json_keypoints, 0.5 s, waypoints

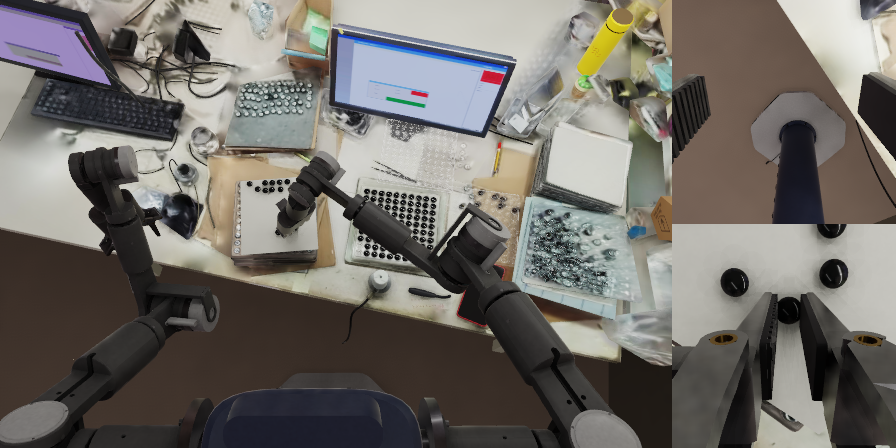R 521 87 98, 16 15 -98, 63 -77 -1, 13. L 445 422 198, -7 1 -100, 66 -75 -6, 75. Camera 45 -36 1356, 36 1 -93, 0 -100 -1
{"right": {"points": [502.1, 69.1, 215.0, 511.0, 99.3, 98.1, 531.7, 74.0, 97.7]}, "left": {"points": [454.2, 420.7, 318.1, 476.5, 387.0, 195.6, 413.9, 457.7, 201.3]}}

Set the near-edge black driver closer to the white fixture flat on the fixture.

{"right": {"points": [501.8, 68.4, 231.9, 511.9, 96.6, 114.8, 529.7, 74.9, 114.5]}, "left": {"points": [454.2, 420.6, 318.0, 476.5, 386.9, 195.5, 414.0, 457.7, 201.2]}}
